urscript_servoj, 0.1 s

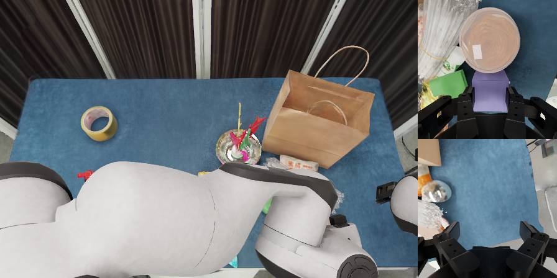R joints 0 -15 -32 -154 -12 141 -53, 347 -449 160, 0 0 -100, -23 -97 0, 85. L joints -11 31 -52 -127 65 134 -78, 291 -217 71, 31 5 -95, -92 -24 -31, 40. Camera 199 -23 872, 38 3 -92, 4 -100 -1
servoj([0.0084, -0.2609, -0.5547, -2.6939, -0.2139, 2.4547, -0.9181]) # right
rq_move(0) # right
servoj([-0.1900, 0.5475, -0.9052, -2.2118, 1.1266, 2.3397, -1.3691]) # left
rq_move(136) # left

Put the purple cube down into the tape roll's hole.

servoj([-0.1677, 0.5133, -0.9358, -2.2292, 1.0852, 2.3352, -1.3443]) # left
rq_move(148) # left
